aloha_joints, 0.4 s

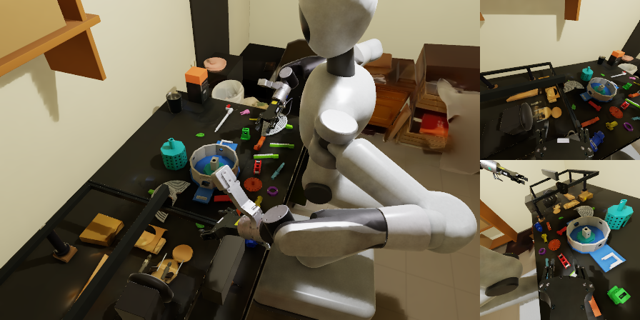R joints -50 67 21 -128 51 17 41, 253 -136 165, 23 85 -48, 89 -38 -26, 47. L joints 79 34 -83 -126 -56 30 -49, 253 438 279, 74 -29 -60, -37 -93 0, 69. Camera 44 879 976, 21 -69 -69, -96 -29 0
[1.386, 0.600, -1.448, -2.201, -0.972, 0.529, -0.860, 1.00, -0.878, 1.167, 0.375, -2.242, 0.882, 0.297, 0.712, 0.68]

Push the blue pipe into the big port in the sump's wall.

[1.386, 0.600, -1.448, -2.201, -0.972, 0.529, -0.860, 1.00, -0.261, 1.187, -0.295, -2.202, 0.765, 0.281, 0.660, 0.67]
